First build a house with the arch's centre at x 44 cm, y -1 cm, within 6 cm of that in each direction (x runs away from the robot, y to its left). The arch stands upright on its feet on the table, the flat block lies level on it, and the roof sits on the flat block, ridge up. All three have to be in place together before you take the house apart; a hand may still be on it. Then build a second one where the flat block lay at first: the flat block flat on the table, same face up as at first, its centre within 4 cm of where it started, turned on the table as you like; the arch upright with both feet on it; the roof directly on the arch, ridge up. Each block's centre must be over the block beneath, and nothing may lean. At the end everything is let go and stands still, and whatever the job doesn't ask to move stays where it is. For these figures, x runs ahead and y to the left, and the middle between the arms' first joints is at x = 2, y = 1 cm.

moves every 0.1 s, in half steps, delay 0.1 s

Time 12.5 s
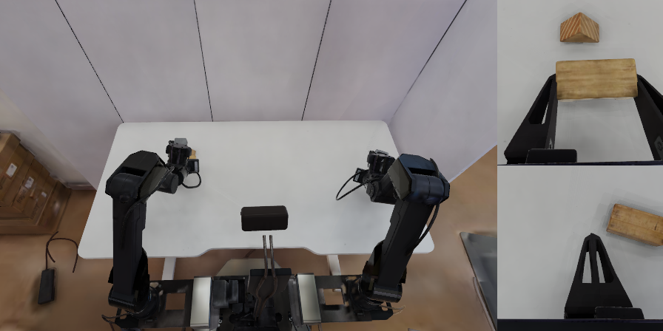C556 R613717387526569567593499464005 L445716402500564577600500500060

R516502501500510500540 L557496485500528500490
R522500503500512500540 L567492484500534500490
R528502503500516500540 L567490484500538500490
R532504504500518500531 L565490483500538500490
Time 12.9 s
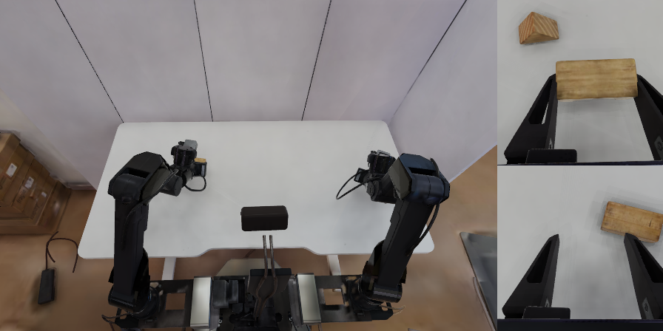C556 R615718387530570565591500459066 L456716399515565575598500481060

R532508504498518500514 L559492483500538500490
R534508504498520500500 L559492485500538498490
R534508504500520500500 L555492487502538498490
R532510504500518500500 L553492489502538500490
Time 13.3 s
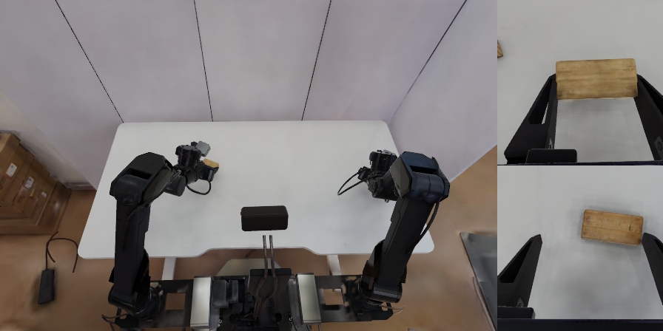C556 R621719387538570560585499448088 L468715395535565568589500455060

R526510501498514500500 L553496487500538500490
R524510501498512500500 L553496489500538500490
R518518503500510500500 L553500487500538500490
R512530503500506500500 L553502487500538500490
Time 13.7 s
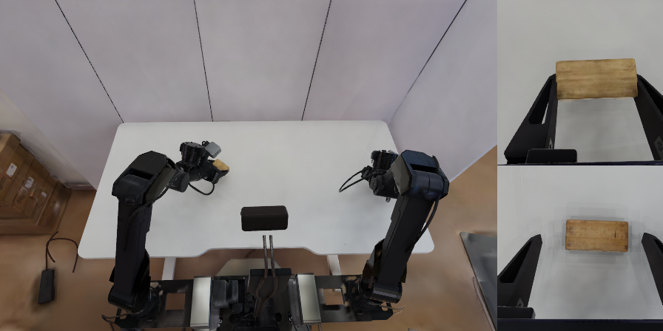C556 R625721387543571556580499440088 L479714392552564556573501432060

R506534500 L553502487498538500490
R504532498 L553502489498538500490
R504524496 L553504489500536500490
R502520496 L555504487500536498490
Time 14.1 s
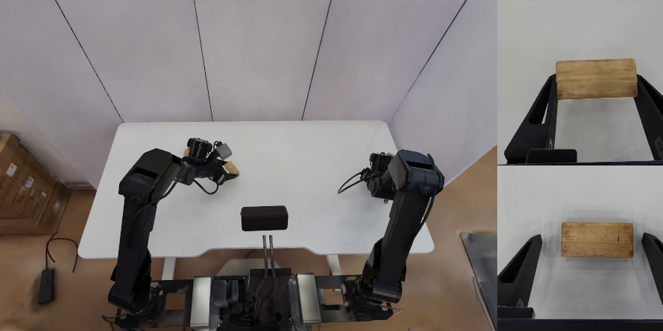C556 R626726388543570556580499439088 L489714389565565540552500415060

R504512498500502500460 L557508485500538498490
R502508496500502500460 L559510485500538500490
R502504496500502500460 L563514485498538500490
R502502496500502500460 L565518483498538500490
